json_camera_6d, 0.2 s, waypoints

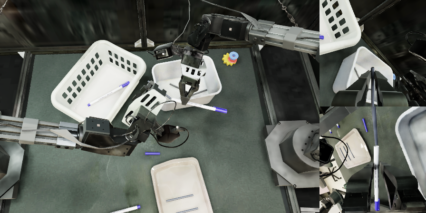R 70 -18 709, -25 80 54, 24 -49 84, 8. L -23 -58 697, 23 -58 78, 59 -56 -59, 4. Camera 796, 1 -40 -92
{"right": {"position": [0.070, -0.018, 0.709], "rotation": [-0.938, -0.338, 0.072, 0.240, -0.488, 0.839], "gripper": 0.008}, "left": {"position": [-0.023, -0.058, 0.697], "rotation": [-0.775, -0.597, -0.208, 0.587, -0.557, -0.587], "gripper": 0.004}}

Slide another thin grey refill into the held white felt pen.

{"right": {"position": [0.070, -0.018, 0.709], "rotation": [-0.938, -0.339, 0.072, 0.241, -0.488, 0.839], "gripper": 0.000}, "left": {"position": [-0.021, -0.055, 0.697], "rotation": [-0.772, -0.600, -0.209, 0.590, -0.555, -0.587], "gripper": 0.000}}
